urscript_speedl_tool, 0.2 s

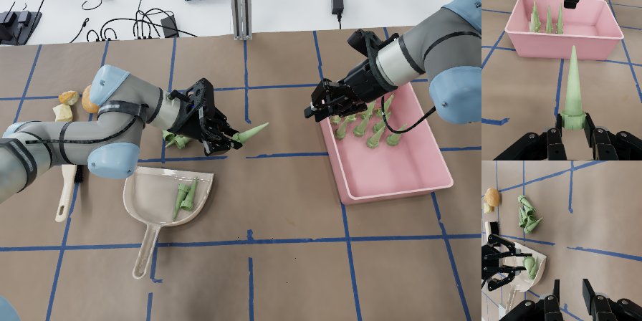R 136 583 376, -62 78 -1, 78 62 4, 32. L -42 652 353, 71 71 1, 11 -9 -99, 30. Camera 797, -4 91 42, 100 5 0

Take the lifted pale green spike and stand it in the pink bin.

speedl(in_tool([-0.010, -0.070, 0.040, 0.25, 0.00, 0.03]), a=5) # right
rq_move(163) # right
speedl(in_tool([0.005, -0.003, 0.004, 0.01, 0.04, 0.03]), a=5) # left
rq_move(255) # left
